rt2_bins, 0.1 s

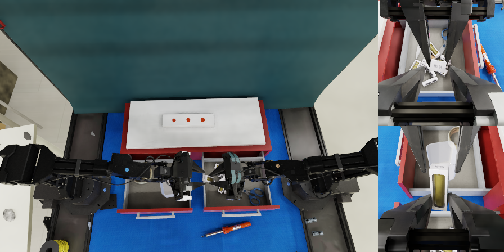R -2 -48 209, 0 82 -57, 100 0 0, 19. L -2 -15 238, 1 -85 -53, -100 0 -1, 32. Camera -158 30 1012, 41 0 -91, -2 -100 0

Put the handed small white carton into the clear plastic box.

0 128 128 128 128 128 128 237 128 126 127 128 128 128 128
